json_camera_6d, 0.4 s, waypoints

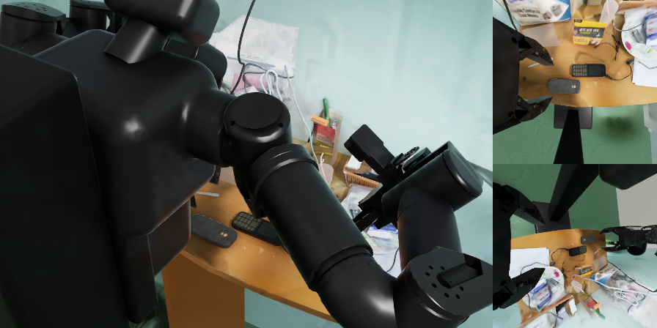R 182 118 1155, -41 40 82, 65 -50 57, 103. L -97 67 1359, 10 78 62, -53 57 -63, 80. Camera 1035, 0 -76 -65
{"right": {"position": [0.182, 0.118, 1.155], "rotation": [-0.640, -0.767, 0.054, 0.650, -0.502, 0.571], "gripper": 0.103}, "left": {"position": [-0.097, 0.067, 1.359], "rotation": [0.844, 0.260, -0.469, -0.526, 0.572, -0.629], "gripper": 0.080}}

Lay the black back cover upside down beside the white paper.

{"right": {"position": [0.182, 0.118, 1.154], "rotation": [-0.660, -0.750, 0.049, 0.623, -0.509, 0.594], "gripper": 0.103}, "left": {"position": [-0.091, 0.090, 1.356], "rotation": [0.803, 0.322, -0.501, -0.592, 0.530, -0.608], "gripper": 0.079}}
